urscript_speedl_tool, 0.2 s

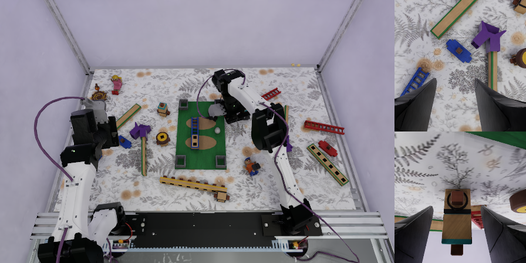R 192 916 634, 27 96 5, -27 2 96, 63. L -324 773 440, -8 64 76, 99 1 10, 52. Camera 944, -1 86 51, 100 1 0

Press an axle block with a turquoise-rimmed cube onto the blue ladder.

speedl(in_tool([-0.001, 0.001, 0.000, 0.00, 0.00, 0.00]), a=5) # right
rq_move(73) # right
speedl(in_tool([0.000, 0.000, 0.000, 0.00, 0.00, 0.00]), a=5) # left
rq_move(109) # left
